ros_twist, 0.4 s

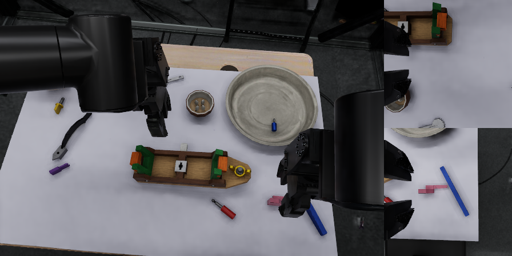R 308 -156 131, -1 0 -100, -100 1 1, 34. L 451 107 127, 0 -14 -99, 100 -2 0, 25. Camera 155 21 759, 41 3 -91, 7 -100 0

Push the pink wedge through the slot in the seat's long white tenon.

right_twist: {linear: {x: -0.002, y: -0.002, z: -0.036}, angular: {x: 0.00, y: 0.00, z: 0.00}}
right_gripper: {position: 0.034}
left_twist: {linear: {x: 0.000, y: 0.000, z: 0.000}, angular: {x: 0.00, y: 0.00, z: 0.00}}
left_gripper: {position: 0.025}
